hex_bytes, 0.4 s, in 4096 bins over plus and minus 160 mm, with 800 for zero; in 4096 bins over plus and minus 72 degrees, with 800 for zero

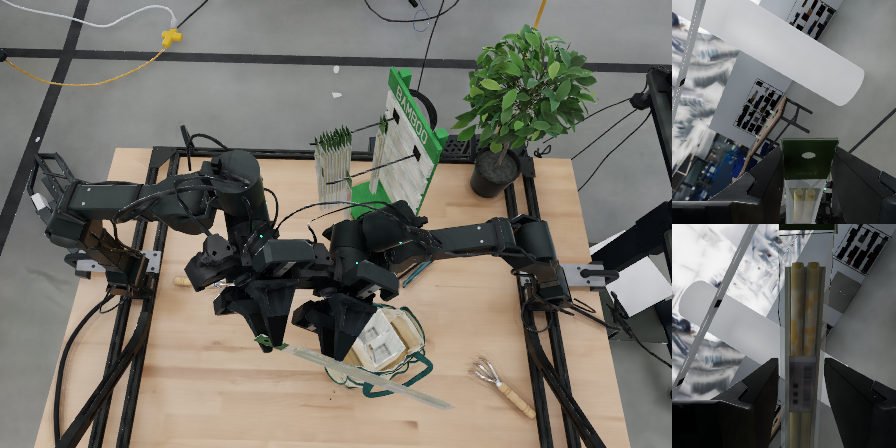R 1 582 87, -14 -22 -97, -50 86 -12, 23. L -73 542 98, 25 2 -97, -50 86 -11, 23. Camera 1032, 0 91 42, 100 0 0

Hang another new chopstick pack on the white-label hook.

80580A7CA7FE7FD7F78AF7F780A803800800800D5C
